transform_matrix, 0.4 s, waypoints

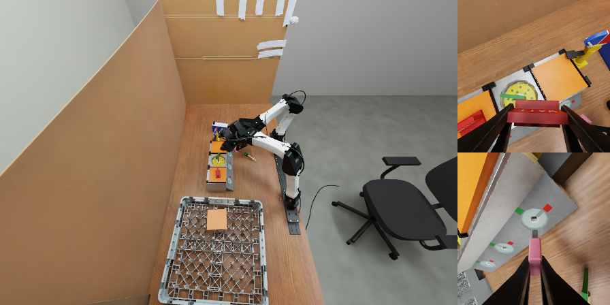R 312 -153 91, 51 26 -82, -55 -64 -54, 11. L 408 -65 239, 59 -32 -74, -48 -88 0, 54. Camera 379 622 1060, 0 -61 -79, -100 0 0
right matrix: 0.662 -0.549 0.510 0.312 -0.727 -0.637 0.257 -0.153 0.183 -0.540 -0.821 0.091; gripper: 0.011
left matrix: 0.652 -0.476 0.591 0.408 -0.353 -0.880 -0.318 -0.065 0.671 -0.002 -0.741 0.239; gripper: 0.054

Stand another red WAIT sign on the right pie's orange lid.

right matrix: 0.662 -0.549 0.510 0.312 -0.727 -0.637 0.257 -0.153 0.184 -0.540 -0.821 0.091; gripper: 0.000
left matrix: 0.669 -0.484 0.565 0.440 -0.371 -0.875 -0.311 -0.131 0.644 -0.001 -0.765 0.205; gripper: 0.013
